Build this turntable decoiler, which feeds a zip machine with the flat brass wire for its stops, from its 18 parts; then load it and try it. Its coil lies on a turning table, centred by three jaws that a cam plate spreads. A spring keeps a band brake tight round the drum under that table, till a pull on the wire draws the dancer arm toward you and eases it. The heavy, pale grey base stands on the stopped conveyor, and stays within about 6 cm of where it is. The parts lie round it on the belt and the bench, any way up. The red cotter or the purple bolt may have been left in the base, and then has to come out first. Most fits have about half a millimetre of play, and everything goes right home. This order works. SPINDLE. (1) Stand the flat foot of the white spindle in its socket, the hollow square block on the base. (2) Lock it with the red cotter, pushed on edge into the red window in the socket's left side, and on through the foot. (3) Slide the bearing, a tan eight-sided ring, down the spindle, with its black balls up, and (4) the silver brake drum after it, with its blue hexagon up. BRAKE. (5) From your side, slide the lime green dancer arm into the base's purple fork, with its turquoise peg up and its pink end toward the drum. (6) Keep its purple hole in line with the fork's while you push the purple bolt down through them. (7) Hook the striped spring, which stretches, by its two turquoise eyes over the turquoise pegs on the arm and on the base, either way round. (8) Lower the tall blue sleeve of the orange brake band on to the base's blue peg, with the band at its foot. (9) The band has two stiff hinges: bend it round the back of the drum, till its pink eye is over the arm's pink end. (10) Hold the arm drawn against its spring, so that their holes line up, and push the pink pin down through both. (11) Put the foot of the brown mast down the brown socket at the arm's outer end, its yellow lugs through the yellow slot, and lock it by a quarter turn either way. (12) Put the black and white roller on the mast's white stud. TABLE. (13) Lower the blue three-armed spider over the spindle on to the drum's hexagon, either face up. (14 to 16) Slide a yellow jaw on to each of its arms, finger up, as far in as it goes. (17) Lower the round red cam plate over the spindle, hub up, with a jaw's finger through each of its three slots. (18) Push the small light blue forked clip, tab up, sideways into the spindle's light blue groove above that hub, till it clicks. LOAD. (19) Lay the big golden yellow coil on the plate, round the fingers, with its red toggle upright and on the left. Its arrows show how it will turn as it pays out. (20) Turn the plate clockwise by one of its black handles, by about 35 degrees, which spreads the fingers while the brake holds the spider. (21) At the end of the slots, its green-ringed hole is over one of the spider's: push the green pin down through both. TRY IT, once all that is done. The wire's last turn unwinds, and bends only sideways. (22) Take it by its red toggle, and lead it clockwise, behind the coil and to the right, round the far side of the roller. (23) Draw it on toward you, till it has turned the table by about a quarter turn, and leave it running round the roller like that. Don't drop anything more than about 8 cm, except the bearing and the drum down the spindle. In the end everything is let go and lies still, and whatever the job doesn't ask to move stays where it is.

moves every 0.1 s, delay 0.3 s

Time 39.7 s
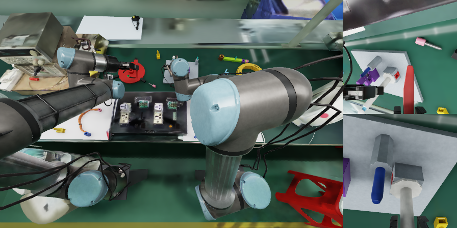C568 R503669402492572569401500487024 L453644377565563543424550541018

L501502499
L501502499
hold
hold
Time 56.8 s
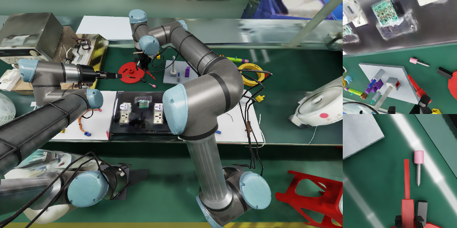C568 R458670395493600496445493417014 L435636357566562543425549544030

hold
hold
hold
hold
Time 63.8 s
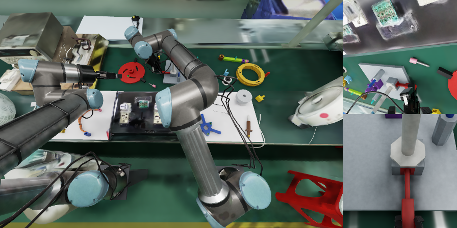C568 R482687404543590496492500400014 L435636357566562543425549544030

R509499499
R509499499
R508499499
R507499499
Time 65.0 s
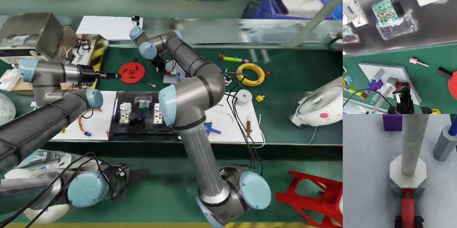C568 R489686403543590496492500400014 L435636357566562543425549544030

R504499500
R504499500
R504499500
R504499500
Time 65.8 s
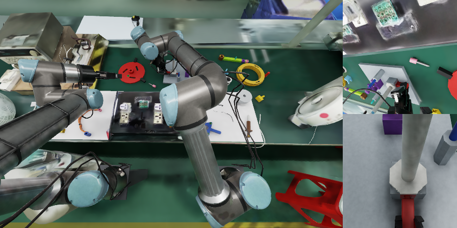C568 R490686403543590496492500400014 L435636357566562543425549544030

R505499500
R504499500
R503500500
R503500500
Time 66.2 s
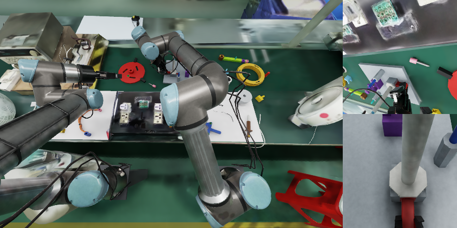C568 R491686403543590496492500400014 L435636357566562543425549544030

R502500500
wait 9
R502500500500500499514
R502500500500500499507
R502500500500500499507
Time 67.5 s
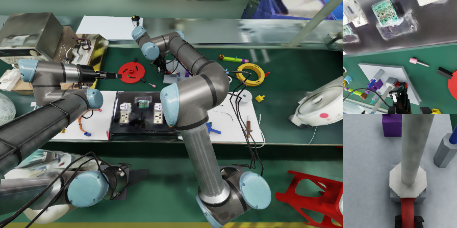C568 R492686403543590497492500400014 L435636357566562543425549544030

R502500500500500499507
hold
hold
hold
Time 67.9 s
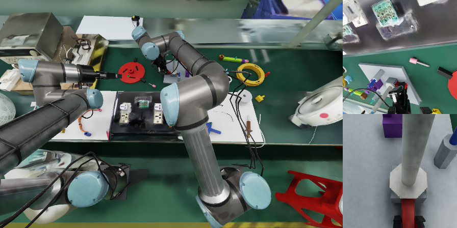C568 R492686403543590497492500400021 L435636357566562543425549544030

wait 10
R500494500
R500488500
R500483500
R500478500
R500473501
R500477500
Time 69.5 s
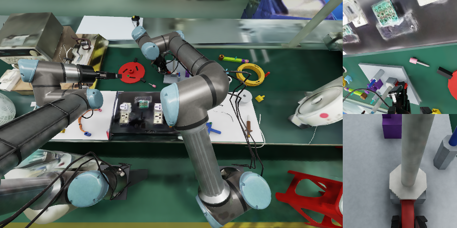C568 R492686403544590496492500400021 L435636357566562543425549544030

R500477500
R500476500
R500475500
R500474500
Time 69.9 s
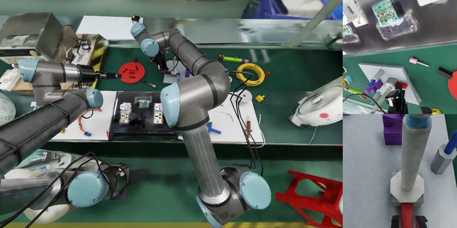C568 R492681403544590496492500400021 L435636357566562543425549544030

R500474500
R500473500
R500473500
R500479500
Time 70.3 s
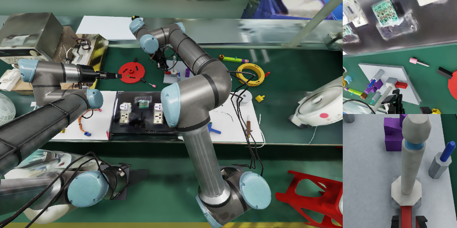C568 R492676403544590496492500400021 L435636357566562543425549544030

R500484500
R500490500
R500493500
R500495500
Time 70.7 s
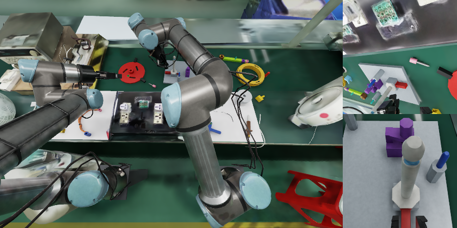C568 R492671403544590496492500400021 L435636357566562543425549544030

R500496500
R500496500
R500497500
hold
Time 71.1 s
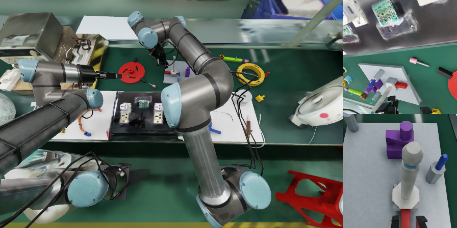C568 R492669403544590496492500400021 L435636357566562543425549544030

hold
hold
hold
hold
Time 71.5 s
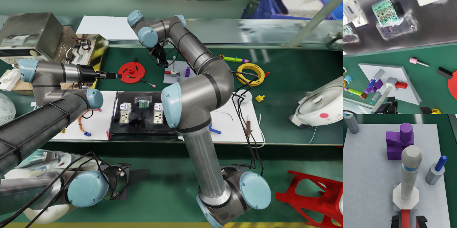C568 R492668403543590497492500400021 L435636357566562543425549544030

R500496493
R500482474500503501500
R502466447501505503500
R504455422501507504500
R507452409502508505500
R508460417501507504500
R507473439501505503500
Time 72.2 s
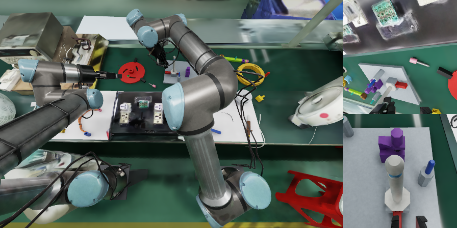C568 R492664397543590496490500400021 L435636357566562543425549544030

R505485461500503502500
R503493479
R502497490
R501499495
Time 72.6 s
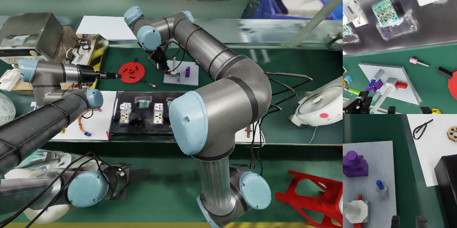C568 R494654379539592495484501401021 L435636357566562543425549544030

R500500498
hold
hold
hold
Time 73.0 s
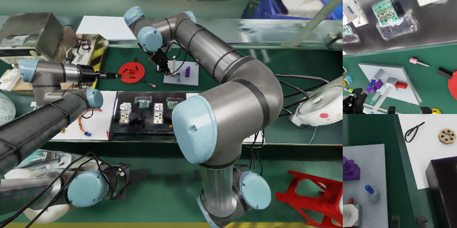C568 R494652375538592494484501401021 L435636357566562543425549544030

hold
R503502500
R511505498501503501500
R523509496502507504500
R537514491503511506500
R550519486504515509500
R562524478505519511500
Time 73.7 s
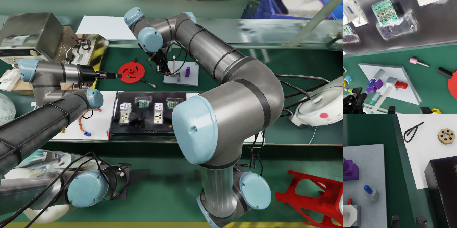C568 R495653374538592494483501401021 L435636357566562543425549544030

R570529470505522513500
R575533461506524514500
R575536452507526515500
R573538445508526516500
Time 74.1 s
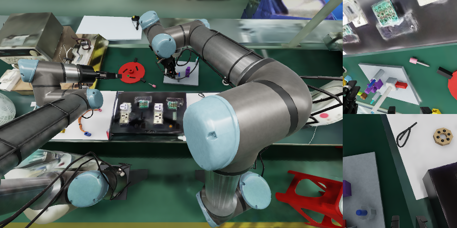C568 R506657371531595493472502404021 L435636357566562543425549544030

R568538440508526515500
R560537437508525515500
R551534438508523513500
R541530442507520511500
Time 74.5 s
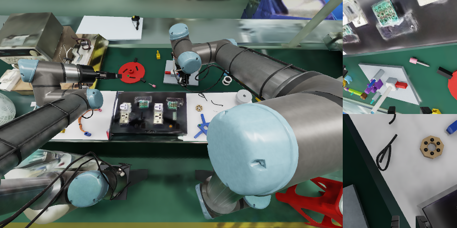C568 R524666361517598493452502412021 L435636357566562543425549544030

R532525450506516509500
R522518462504512507500
R514512475503507504500
R508507486502504503500
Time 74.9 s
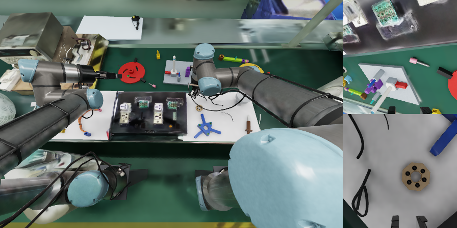C568 R537674347505600497436501423021 L435636357566562543425549544030

R504504493
R502502497
R501501499
hold
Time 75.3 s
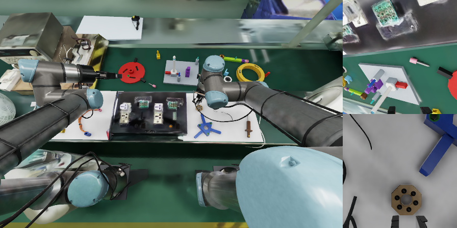C568 R541677339501600500430500428021 L435636357566562543425549544030

hold
hold
hold
hold
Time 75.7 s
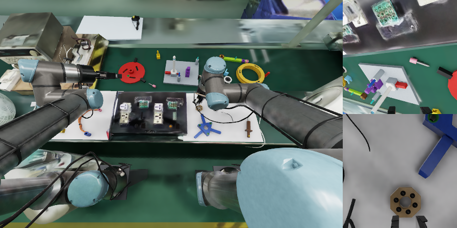C568 R541678339500600500430500429021 L435636357566562543425549544030

R502504498500500500537
R503509497500500500537
R504513496500500500537
R505515495500500500537
R505516495499500500526
R505515495499500500511
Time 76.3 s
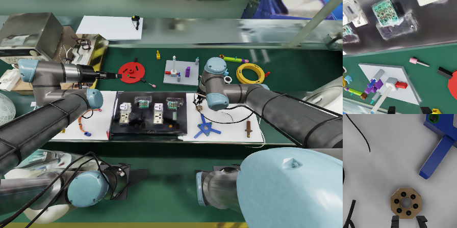C568 R542678339500600501430500429027 L435636357566562543425549544030

R504514495
R504513496
R502512497
R502511497
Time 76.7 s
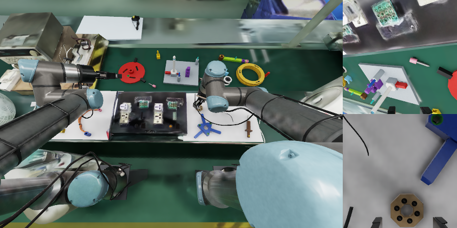C568 R543682338500600501430500429058 L435636357566562543425549544030

R501510498
R501510499
R500509499
R500508499
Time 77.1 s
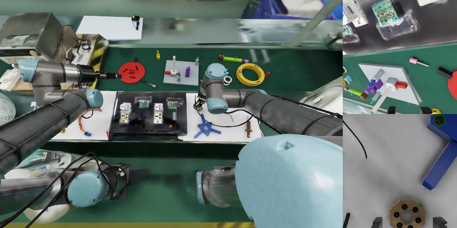C568 R544685337500600500430500429058 L435636357566562543425549544030

R500507499
R500507499
R500506499
R500506499
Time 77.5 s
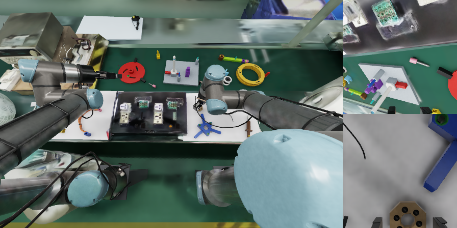C568 R544686337500600500430500429058 L435636357566562543425549544030

R500506499
R500506499
R500506500
R500505500
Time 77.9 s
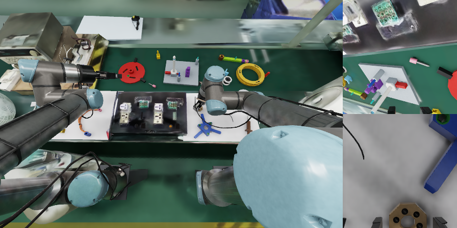C568 R544688337500600500430500429058 L435636357566562543425549544030

R500505500
R500505499
R500505499
R500505499
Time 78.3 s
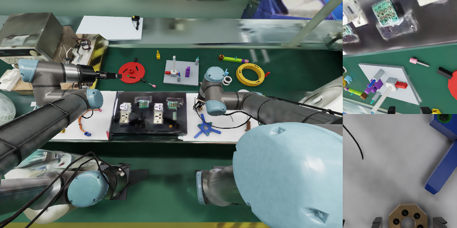C568 R544689337500600500430500429058 L435636357566562543425549544030

R500504499500500500460
R500504499500500500460
R500503500500500500460
R500502500
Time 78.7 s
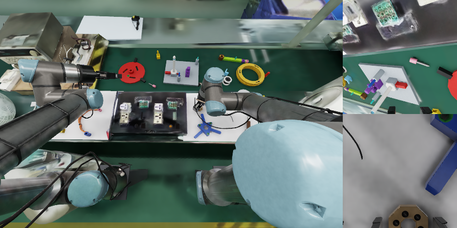C568 R544690337500600500430500429058 L435636357566562543425549544030

R500502500500500500460
R500501499500500500460
R500501499500500500460
R500501499500500500460
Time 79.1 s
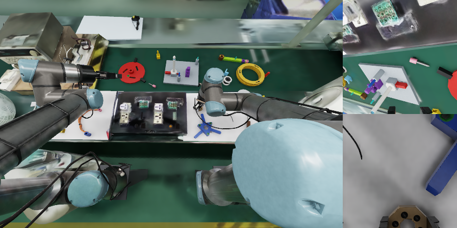C568 R544690337500600501430500429044 L435636357566562543425549544030

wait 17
R500495499
R500489499
R500484499
R500479500
R500477501
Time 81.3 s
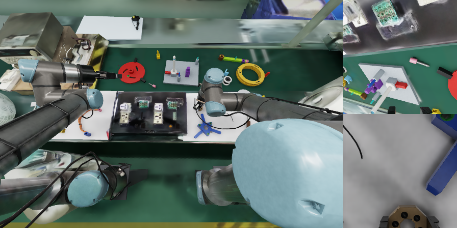C568 R544690337500600501430500429044 L435636357566562543425549544030

R500481501
R500480501
R500479501
R500477501
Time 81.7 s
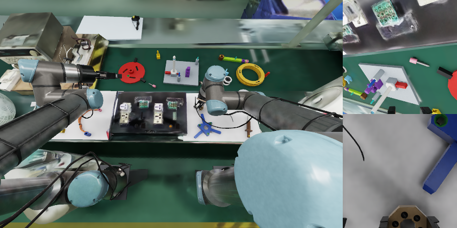C568 R544686336500600500430500429044 L435636357566562543425549544030

R500477501
R500476501
R500475501
R500475500
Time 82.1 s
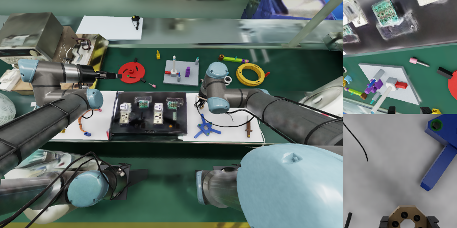C568 R544681336500600500430500429044 L435636357566562543425549544030

R500481500
R500487500
R500492501
R500495501
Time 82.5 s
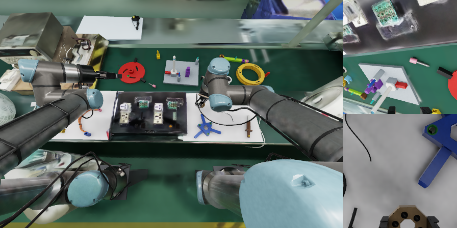C568 R544676336500600500430500429044 L435636357566562543425549544030

R500497501
R500498501
hold
hold
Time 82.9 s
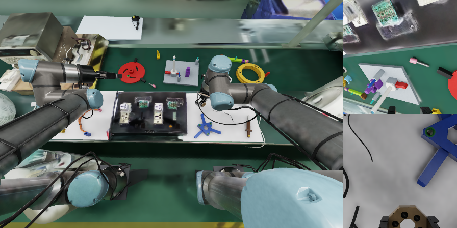C568 R544673336500600500430500429044 L435636357566562543425549544030

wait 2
R499499502500499500490
R497495511500495500490
R493489523500489500490
R488483538499481500490
R482476552499474500490
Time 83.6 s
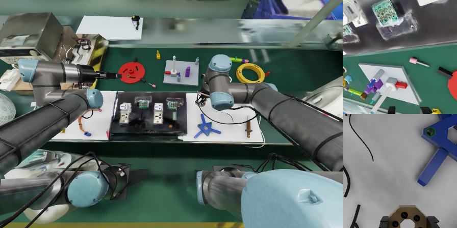C568 R544673337500600501430500429044 L435636357566562543425549544030

R476469565499466500490
R470464576500460500490
R464460583500455500490
R458457587500451500490
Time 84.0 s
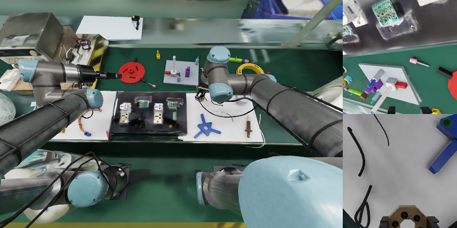C568 R542669345500600501440500420044 L435636357566562543425549544030

R453456588500448500490
R448457586500447500490
R445459581499446500490
R443462575499447500490
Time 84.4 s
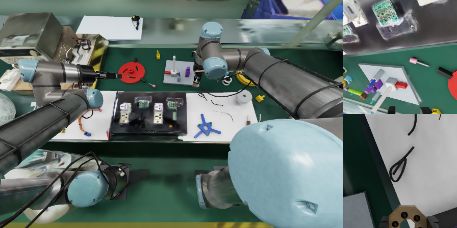C568 R534659364500600501472500404044 L435636357566562543425549544030

R444465567499449500490
R446469559500452500490
R450474549500457500490
R455479540500463500490
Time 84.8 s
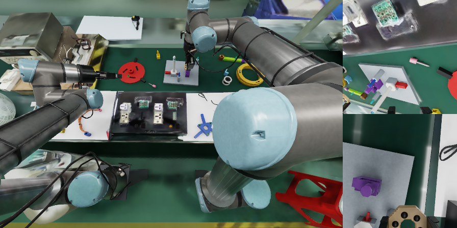C568 R521648385499600500517500401044 L435636357566562543425549544030

R463484530500470500490
R472489521500478500490
R482494512500486500490
R489498507500492500490
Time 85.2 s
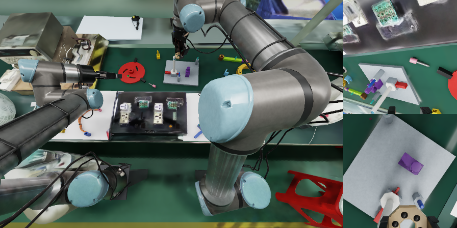C568 R509641397499600500551500414044 L435636357566562543425549544030

R494500503499495500490
R496501501
R498502500
R498502500
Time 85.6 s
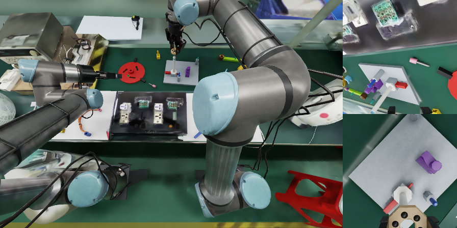C568 R504639401499600500563501422044 L435636357566562543425549544030

R499502500
hold
hold
hold
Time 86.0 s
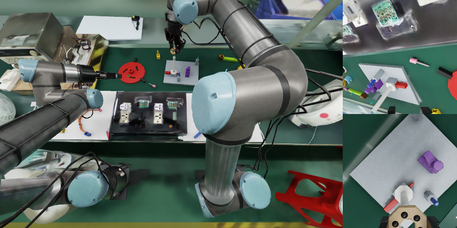C568 R503639402499600500565500424044 L435636357566562543425549544030

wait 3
R500502500
R500504500
R500505499
R500506499
R500506499
R500505499501501500490
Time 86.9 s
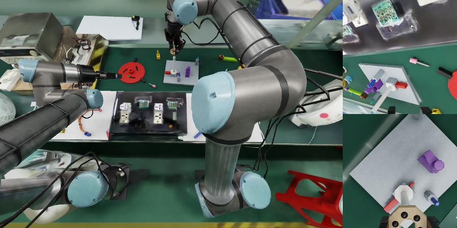C568 R503639402499600499565500424044 L435636357566562543425549544030

R500505500
R500503500
R500502500
R500501499
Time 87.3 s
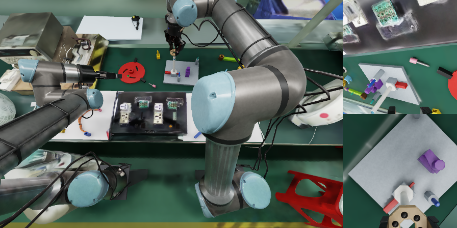C568 R503641402499600499564500424044 L435636357566562543425549544030

R500502499
R501502499
R501502499
R501502500
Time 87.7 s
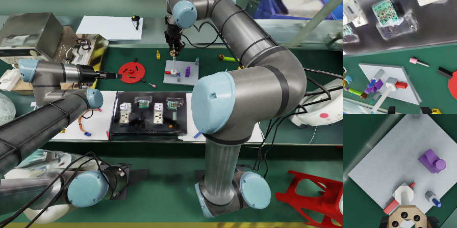C568 R503642402499600500564500423044 L435636357566562543425549544030

R500502500
R500502500
R500502500
R500502500
